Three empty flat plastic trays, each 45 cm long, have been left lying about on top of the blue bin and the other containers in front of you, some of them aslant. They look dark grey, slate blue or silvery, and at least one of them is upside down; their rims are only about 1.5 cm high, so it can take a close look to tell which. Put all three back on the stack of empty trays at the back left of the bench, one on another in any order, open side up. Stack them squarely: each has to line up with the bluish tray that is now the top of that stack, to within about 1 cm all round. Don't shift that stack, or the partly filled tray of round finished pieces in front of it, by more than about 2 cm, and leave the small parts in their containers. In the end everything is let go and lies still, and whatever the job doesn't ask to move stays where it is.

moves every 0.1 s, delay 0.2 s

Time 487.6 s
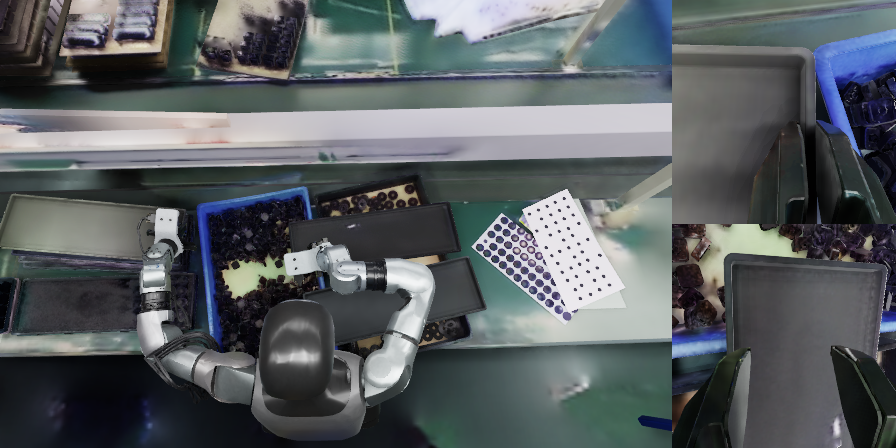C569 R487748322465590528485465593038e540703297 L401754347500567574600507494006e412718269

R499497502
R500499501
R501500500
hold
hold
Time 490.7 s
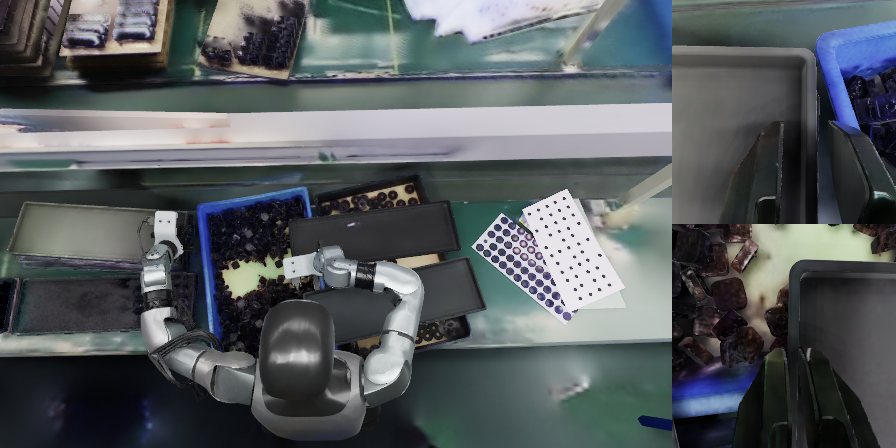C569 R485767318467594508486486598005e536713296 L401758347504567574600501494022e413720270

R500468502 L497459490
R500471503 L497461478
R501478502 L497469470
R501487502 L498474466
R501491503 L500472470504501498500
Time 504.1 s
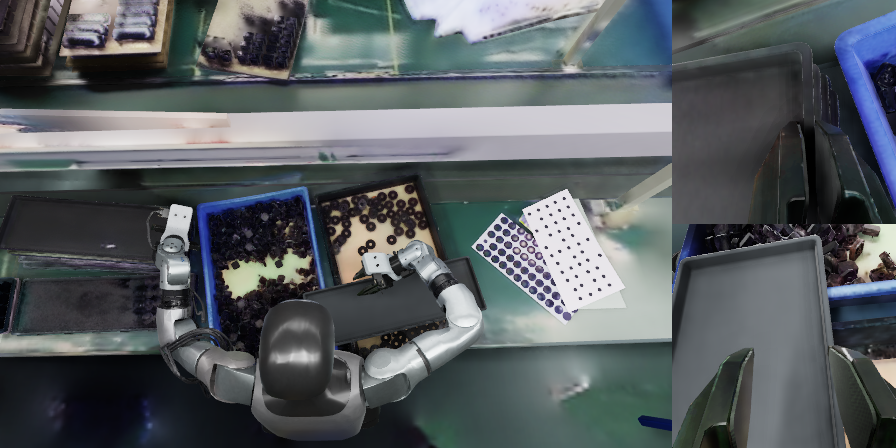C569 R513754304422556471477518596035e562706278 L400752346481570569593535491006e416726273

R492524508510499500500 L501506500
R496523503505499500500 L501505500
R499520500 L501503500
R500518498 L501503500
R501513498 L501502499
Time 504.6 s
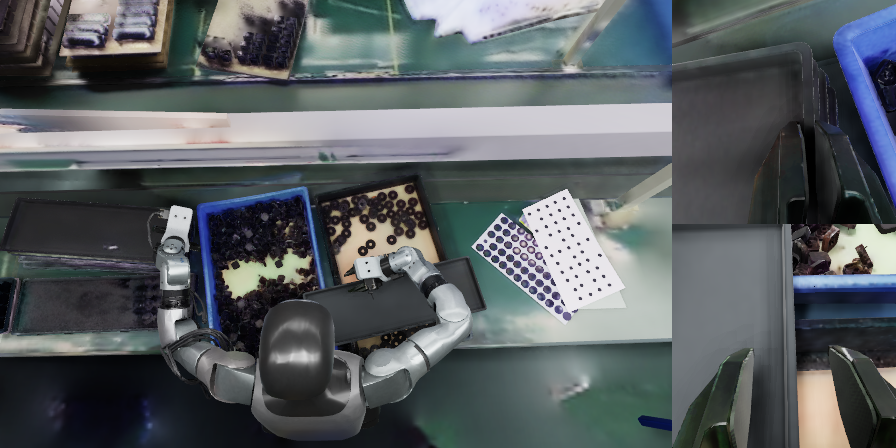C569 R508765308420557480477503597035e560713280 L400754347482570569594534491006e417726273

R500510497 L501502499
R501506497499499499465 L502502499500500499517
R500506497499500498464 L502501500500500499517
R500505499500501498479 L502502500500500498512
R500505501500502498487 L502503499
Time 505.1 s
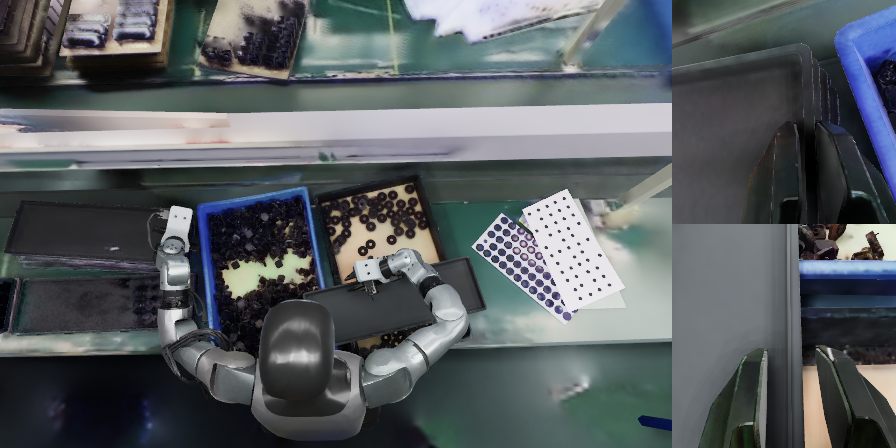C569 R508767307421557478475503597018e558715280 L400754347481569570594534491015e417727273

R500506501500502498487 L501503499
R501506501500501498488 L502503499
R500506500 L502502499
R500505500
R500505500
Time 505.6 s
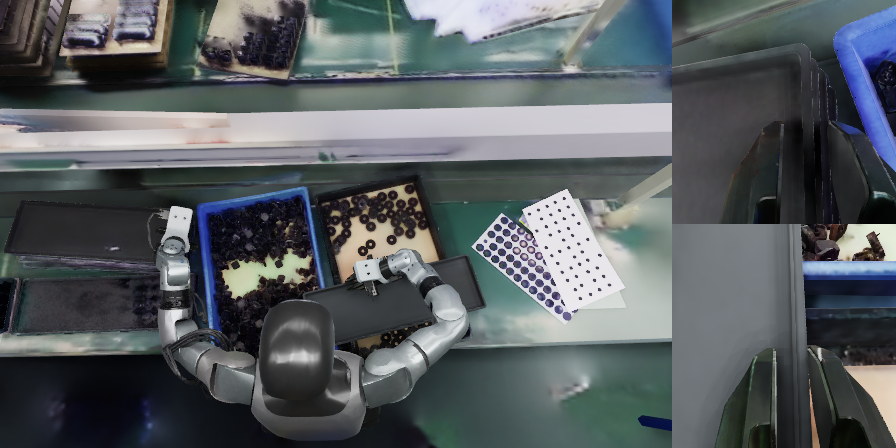C569 R508767307421557478475503597013e558715280 L400754347482570570594533491021e417727273

R500499500 L500494500500500500505
R500492500 L500489500500500500505
R501482500 L499477494500500498500
R499473498 L497467488501500496500
R497475498 L495468471502500489500
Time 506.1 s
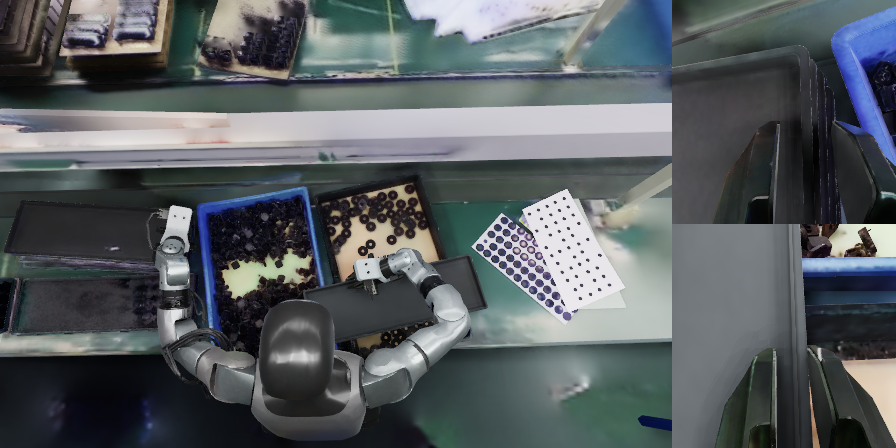C569 R509766308421559480478503597013e559714280 L401753346483570569594532491025e416726272

R497481498 L494475457502499483500
R498490498 L494481450503499479500
R498494499 L494481451506499478500
R498497500 L494484464506500484500
R499497500 L496484479506500490500
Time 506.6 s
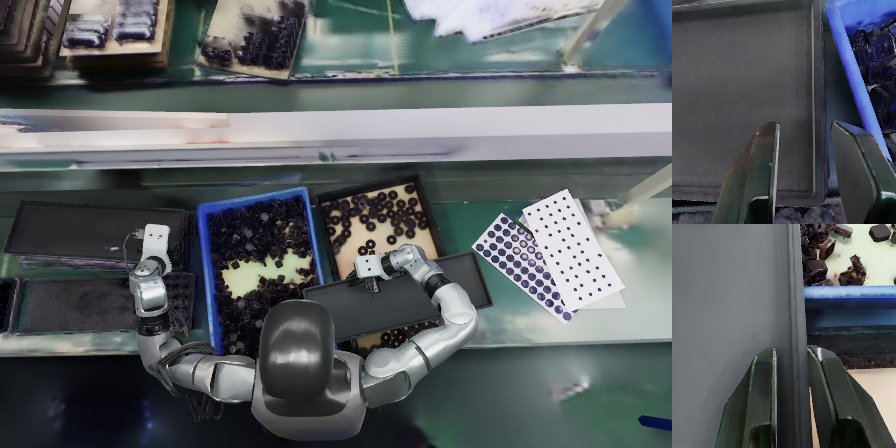C569 R509759308422559480478503597013e561708279 L398745329496573569599512493025e411723261

R500497500 L499489492504500495500
R499497500 L500495497
R499498500 L500499498
L500501498
L499501499
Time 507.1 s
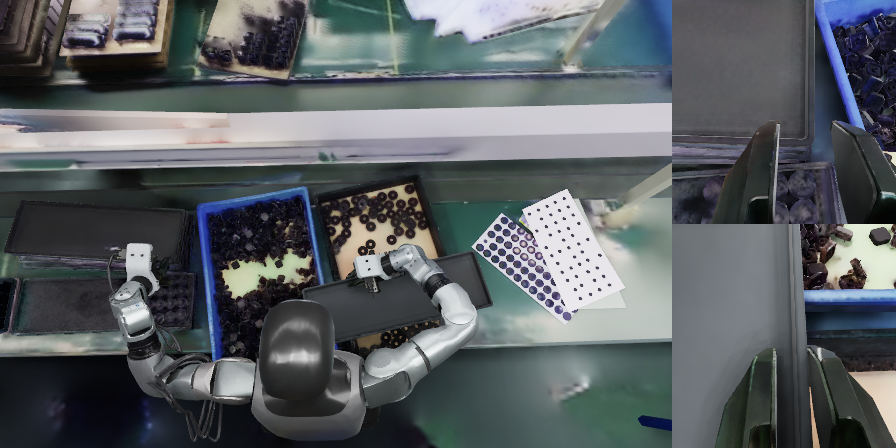C569 R508758307421558480477503597013e561708279 L397741321504568573600500494025e410724253

L499502499
L499502499
hold
hold
hold
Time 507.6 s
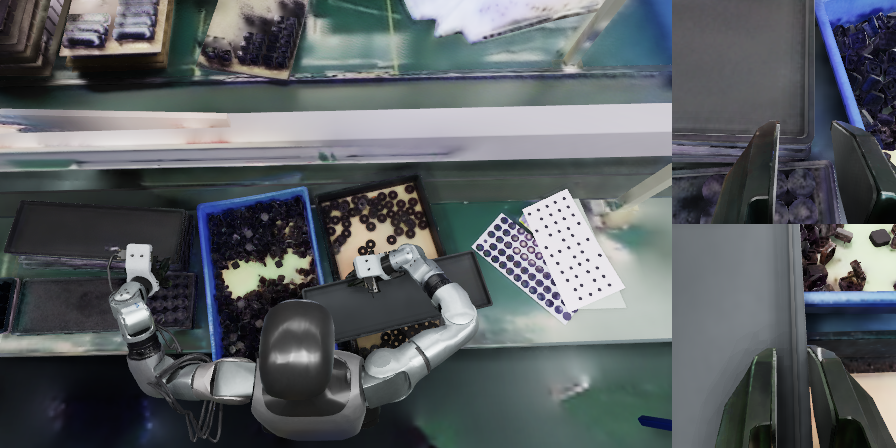C569 R508758307421558480477503597013e561708279 L397741321504568573600499495025e410724253

R502496508500507501490 L508501499500505500500
R503493514500513501490 L516501498500510501500
R506492533500523501490 L534500496500519501500
R508494547500529501490 L549499494501526501500
R511496558500534501490 L557497492501530501505
R514499559499536501490 L559496491502531501505
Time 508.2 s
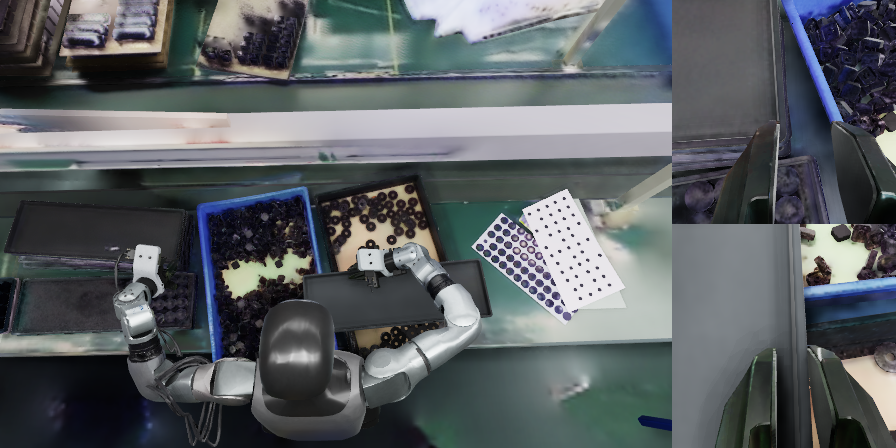C569 R509756314419558494495503600013e562707278 L404741320515569571598499480025e410724251

R514500556499536501490 L559497489501531500500
R515500554499536501490 L559497488501531500500
R514500550500536501490 L558497487501531500500
R515500547500536501490e492510508 L558496486501531499500
R515500543500535500490e491511509 L557497485501531499505
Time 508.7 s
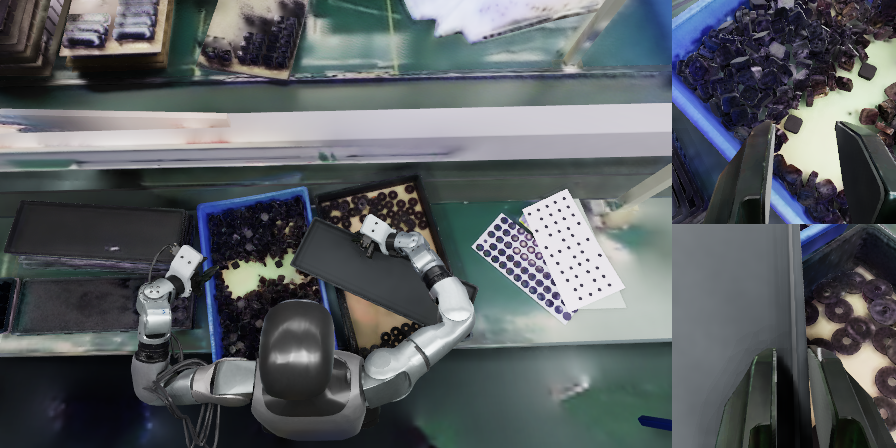C569 R513756339427558536546504588013e559708282 L430740317545567558579501438029e409722250

R515498541500535500490 L557497484501530499505
R516499538499536500490 L556498482500530499500
R515498536499536500490 L556499481500530499500
R515496533500536500490 L555502479499530500500
R516496531500536499490 L554503478498530501500
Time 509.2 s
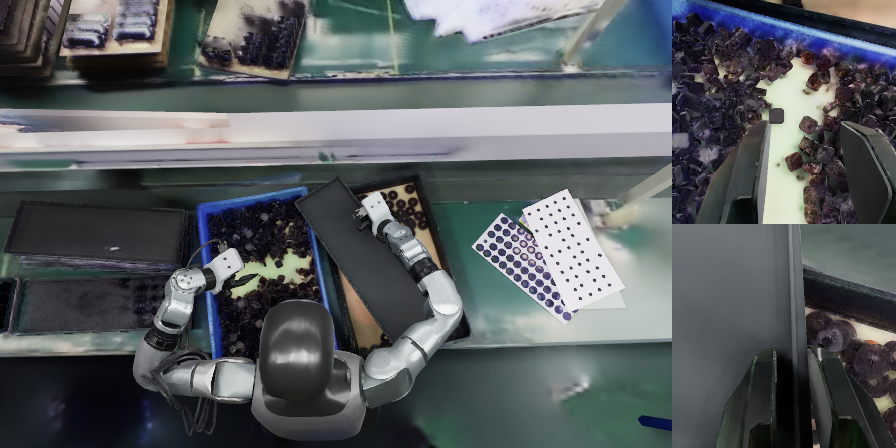C569 R518756357456559568586504551013e554712287 L456736313568565534542504409033e409720259

R517496529500536499490 L553506477497530502500
R517496528500536499490 L553508476496530503500
R518496523500532499490 L545512478495526504500
R518495519500529499490 L537513481496522505500
R515496512501521498490 L524514488497515504500
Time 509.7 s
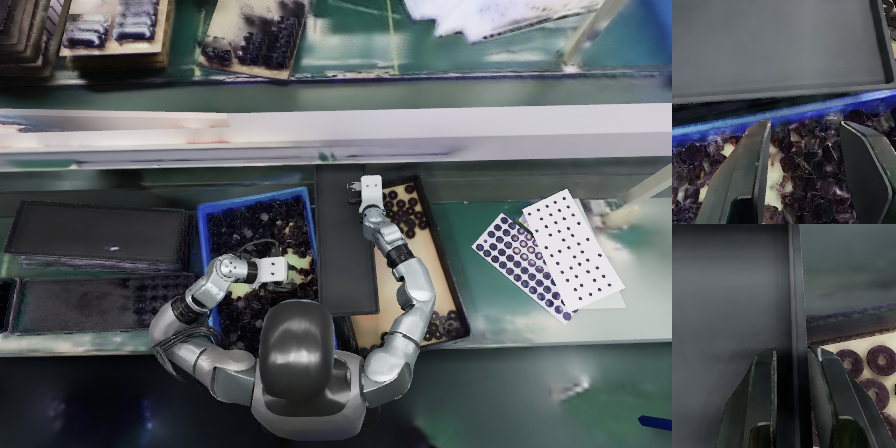C569 R521755371497559580600503501013e541714294 L481735304576565500495506400034e415719276

R511498507501515498490 L516512493499511503500
R507497504501508497490 L508507498500505501500
R502495503501503498490 L505502500
R500495503 L503499501
R498495503 L502498501
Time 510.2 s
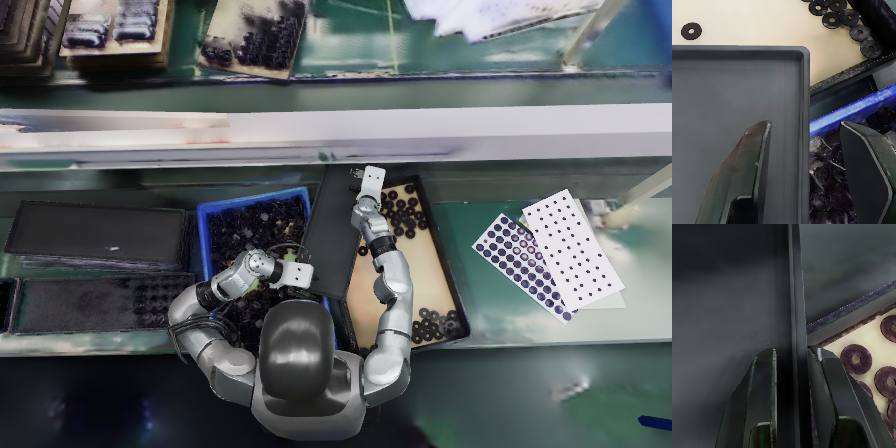C569 R526755375519560578597503475013e531713297 L490739300572567483476501403034e422721284

R498495502501499497490 L502498501
R496495502502498497490 L502498501
R497497502501498497490 L502498502
R499498502 L501499501
R503500500
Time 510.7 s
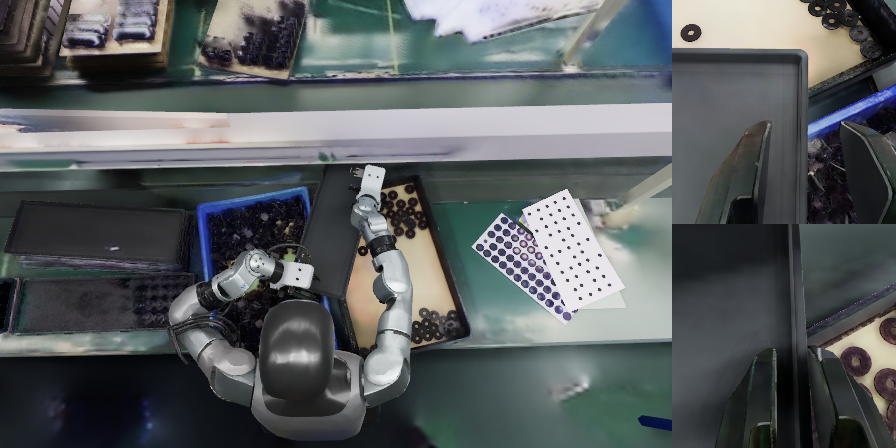C569 R525754375519559578597503475013e530713298 L491739300572567483476502403034e422721284

hold
hold
hold
hold
hold
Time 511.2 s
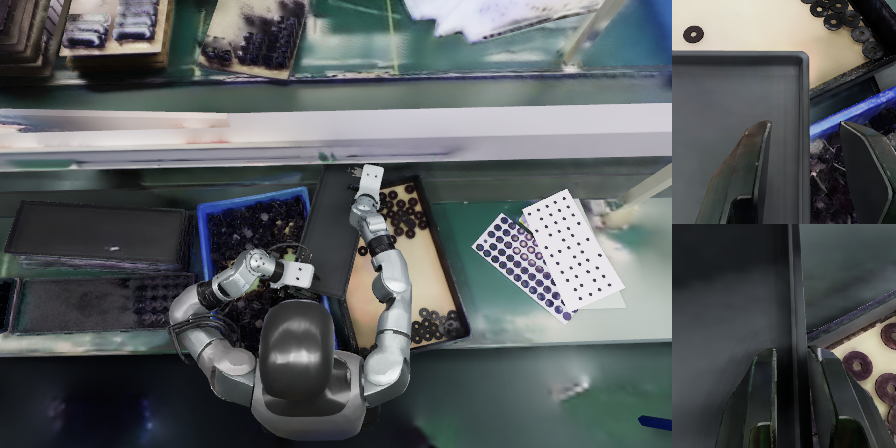C569 R525754376519559579597501476013e530713298 L491739300572567483476502403034e423721285

hold
L505505498
L509509496499500500500
L513514493497500499496
L514517492497499499500
L511520495
L506521498
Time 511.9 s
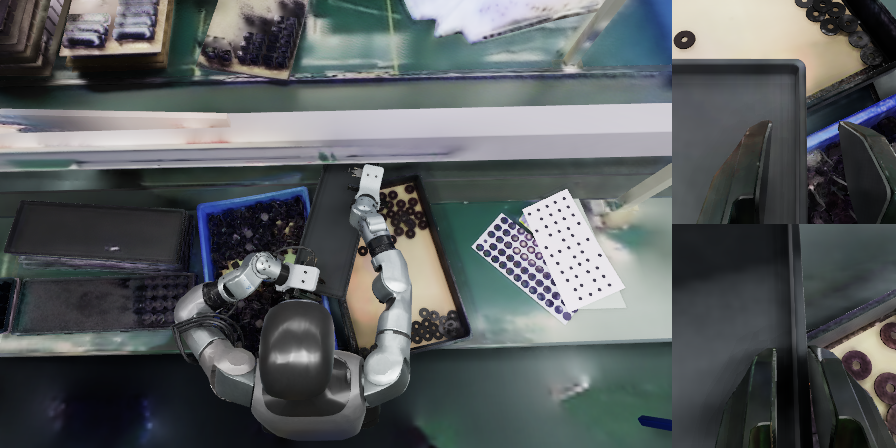C569 R525754376519559579597501476013e530713298 L494742299573566481475501403032e424724285

L503519500
L502516500
L502510500
L502507500
L501503500500500500470
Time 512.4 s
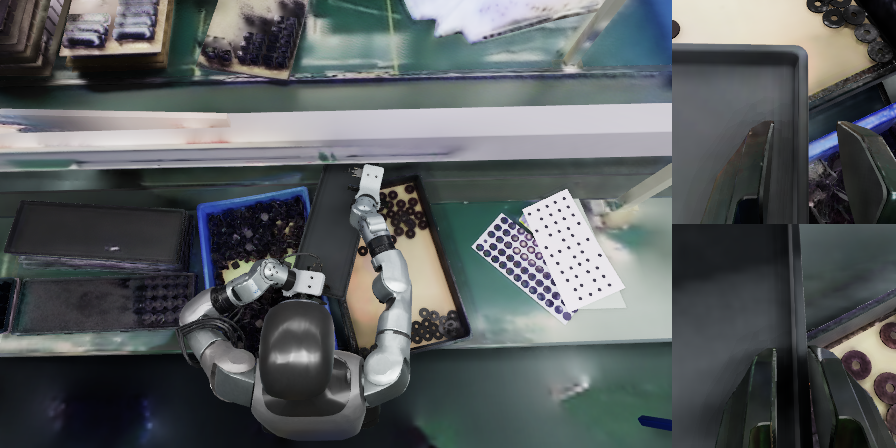C569 R525754376519559579597501476013e530713298 L497750298573566482476500403031e426728283

L500502500500500500470
L500502498499500500484
L500501498499500500495
L500501498499500500495
L500501498499500501495
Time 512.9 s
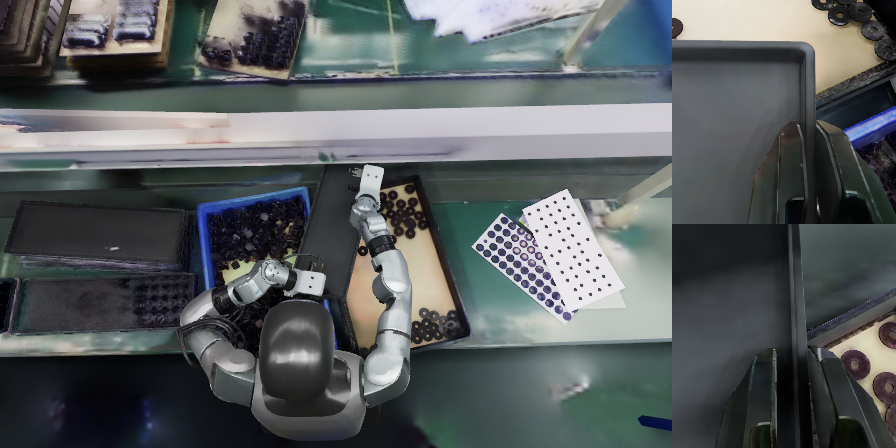C569 R525754375519559578597501476013e530713298 L497751298574566483476501403006e426729283

hold
hold
hold
hold
R501499500501501500516
R501499500501501500516
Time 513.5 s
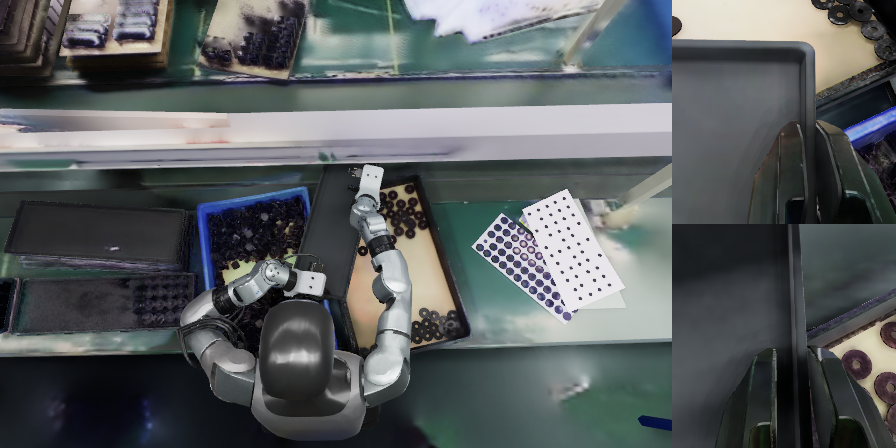C569 R525754375519559578597501476013e530713298 L497752298573566483477501403006e426729283

R501500500500500501512
R499503499 L502497503
R499503499 L502497503
L501498502
L500499502
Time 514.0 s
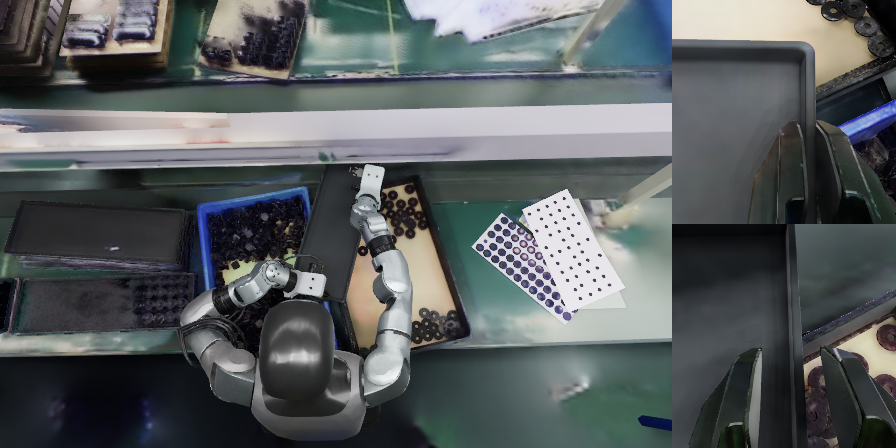C569 R526754376520558579597501475027e530713298 L497752297572566481476498403006e426729283

R498500500 L500499502
hold
R498499500
hold
hold
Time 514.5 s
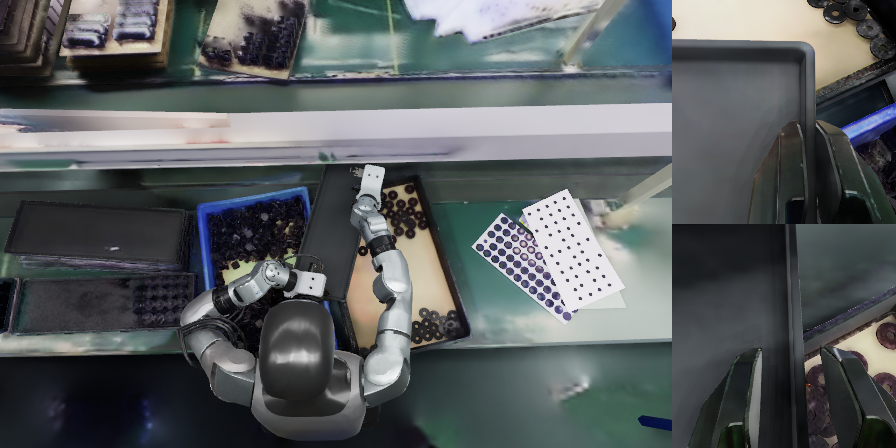C569 R526754375520559578597501475027e530713298 L497752297573566481476499403006e426729283

hold
hold
R501494500
R501487500
R500481500
R499478501
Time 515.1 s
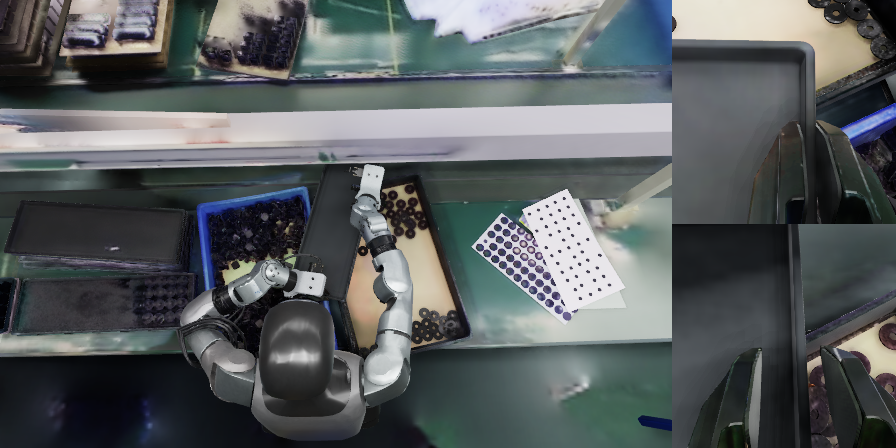C569 R526753375519559579597501475027e531712297 L497752298573566482476499403006e426729283

R507483485497501500500 L493497507499496502495
R517489469494502500500 L486494514499491505495
R516495464497499500500 L470492529499484508495
R508499468501497501500 L458492538500481510495
R505499478504497502500e523519478 L451492545501478510495
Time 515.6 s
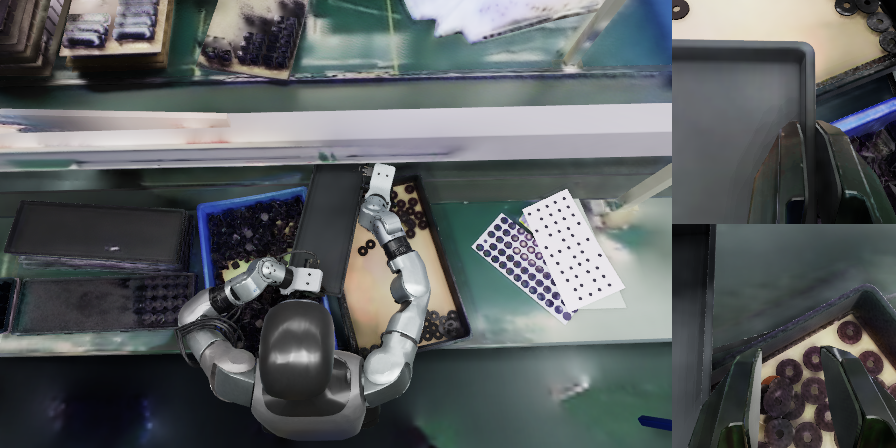C569 R533747369523562575596498472027e540711295 L493751301571569486483498402006e424727283

R505496486506498502500e516518482 L451492546502478508495
R505492495506499501500 L449493546504477505495
R504491500505500500500 L447493547507476504495
R503495501 L446492545508475502495
R504497501 L444492544509474501495
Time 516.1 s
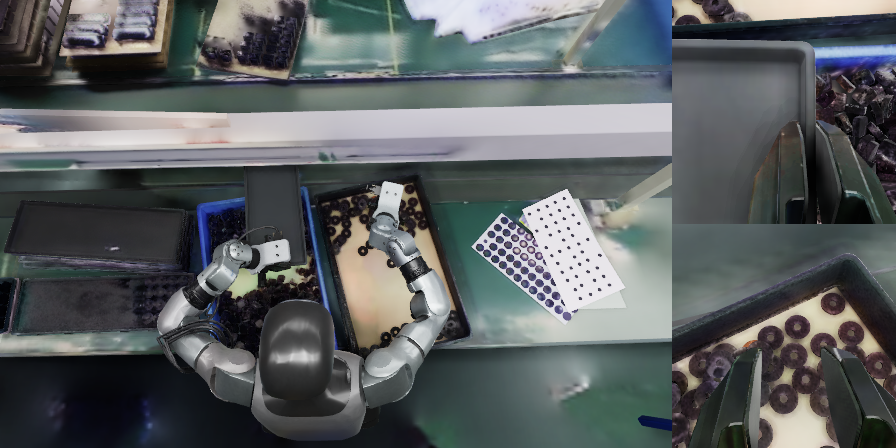C569 R535748361518560578597501476027e551717287 L471748319562578509516499401006e417719279

R504498501 L442491543510472498495
R504498501 L440490542510470497495
R504499500 L437488539510467496495
R503500500 L435488537509465495495
L433489531507464495495
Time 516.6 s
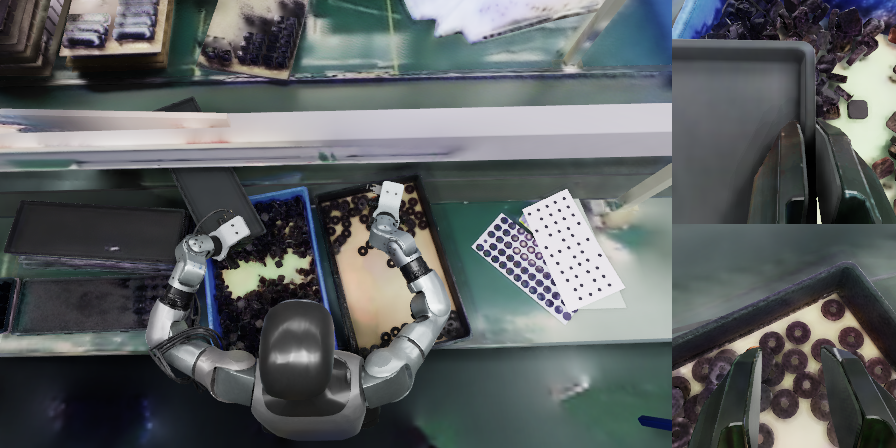C569 R535747361518559579597502476027e551717287 L446747336552574542554509416006e413718273

L434489526505464495495
Re497505500 L436493519502463496495
Re497506500 L437495514500463496495
L445498507499467497495
L452502502498470498495
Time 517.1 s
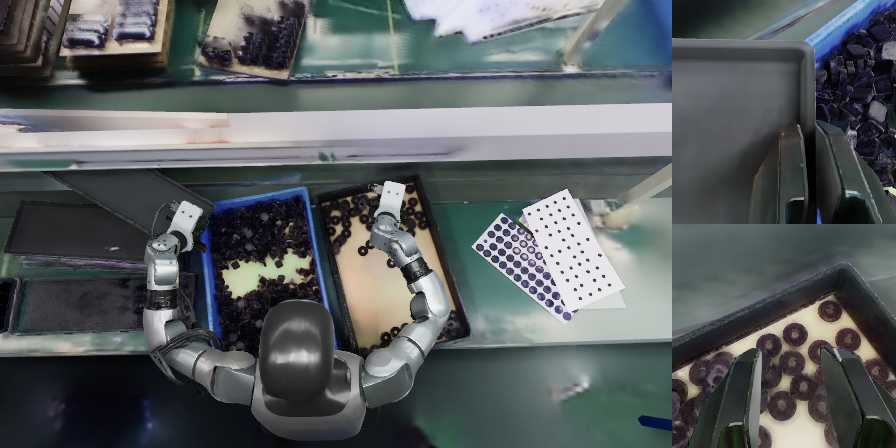C569 R536747361519558579597502475027e551718287 L417743347526567569590510457006e413719272

L468507499497478500495
L479508498498484501495
L489505498499491502495
L493501498499496502495
L496499499
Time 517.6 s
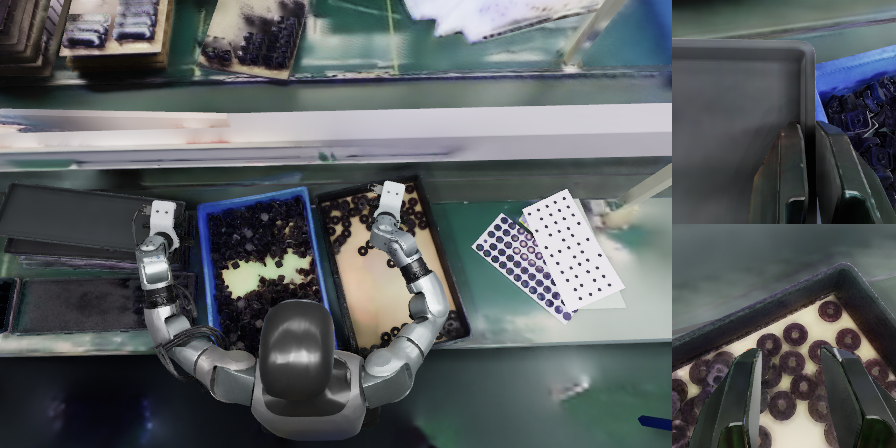C569 R536747361519559579597502475027e550719287 L403745347503569573599505491006e414721274

L497500499
L496500499
L497499499
L498499499
hold
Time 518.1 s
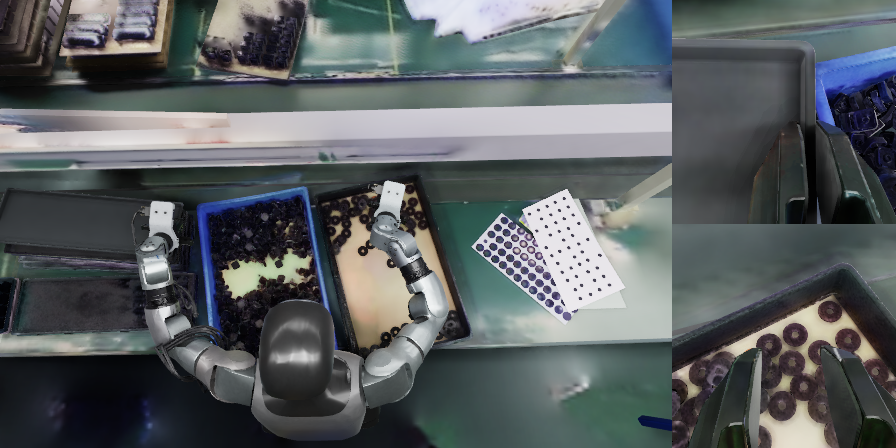C569 R536747361519559579597502475027e550719287 L402746347501569572600506493006e415721274

hold
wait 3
L498504499500499498495
L497508498500499495495
L497511498500499495495
L501511499500500495495
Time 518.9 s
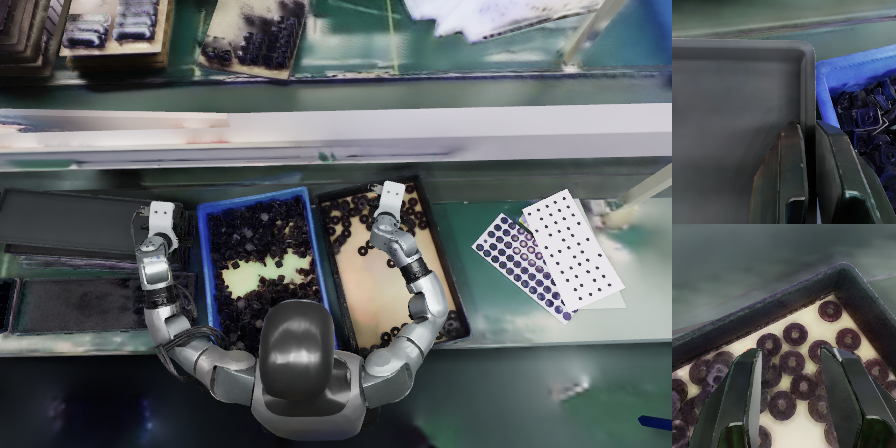C569 R536747361519559579597502475027e550719287 L401746347500569572600507493006e415721274

L503509501501501496495
L502507501501500496495
L502505501
L502505500
L501504500
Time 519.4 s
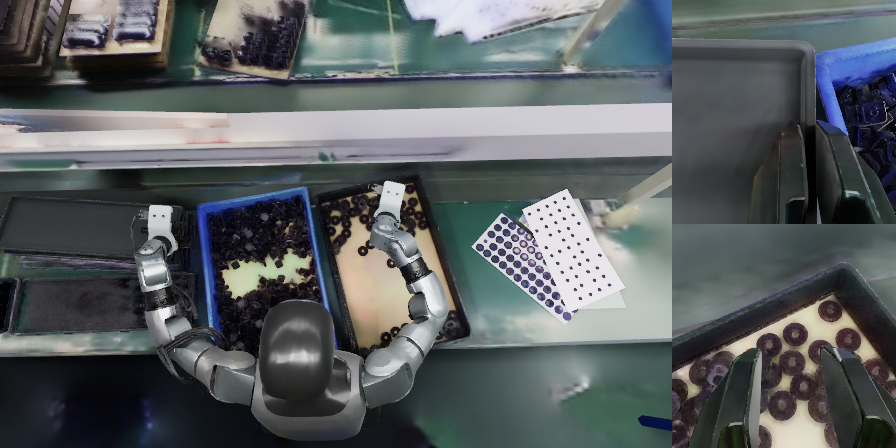C569 R536747361519559579597502475027e550719287 L400749346503569572600502494006e415722273

L501503500
L501501500500500499517
L502501500500500499517
L502502499499501498512
L502502499
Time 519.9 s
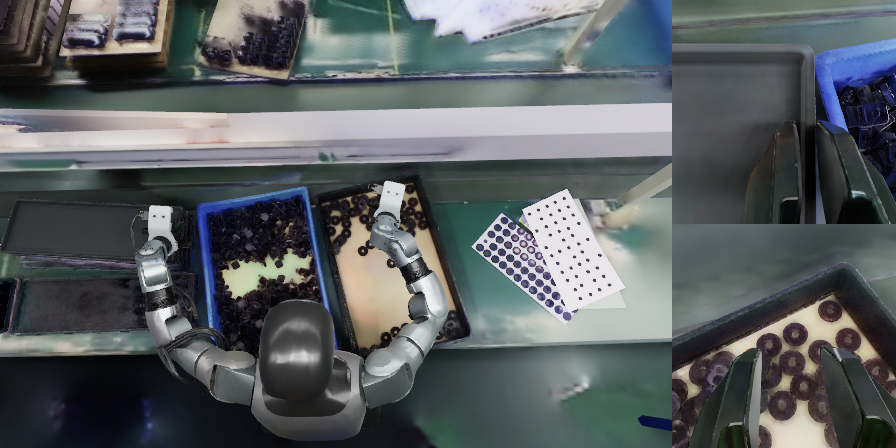C569 R536747361519559579597502475027e550719287 L400750346502569573600502495015e415723273

L502503499
L502502499
L501502500
L501501500
hold
L501496500500500500505
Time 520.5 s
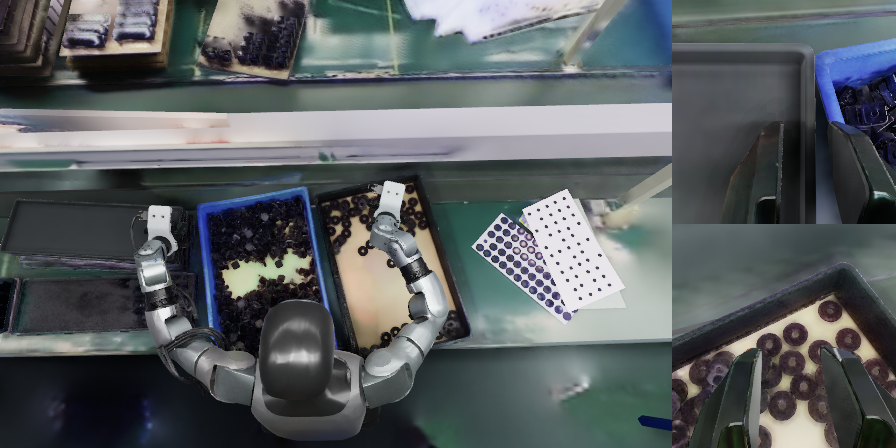C569 R536747361519559579597502475027e550719287 L400750346503569572600501494021e415722273

L500492499501500500505
L499484492
L496476485
L495478470
L495482460
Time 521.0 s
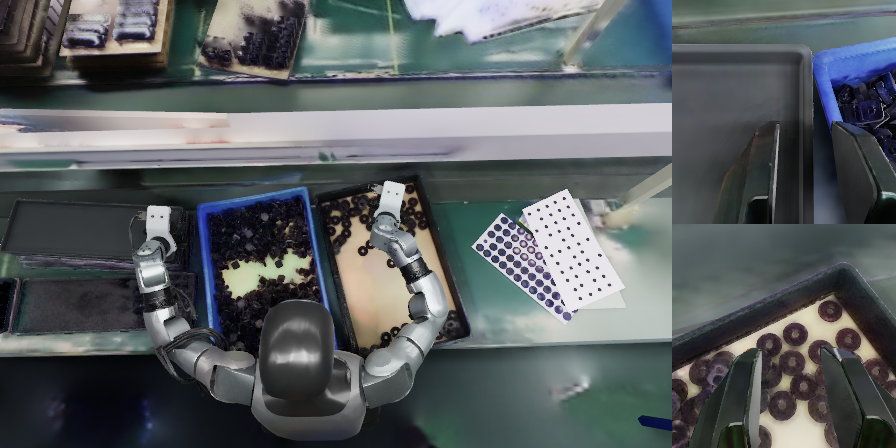C569 R536747361519559579597502475027e550719287 L400747345503569572600502494025e414722271

L495484454
L494483455504500498500
L495484466504500498500
L496486478505500498500
L498490490504500499500
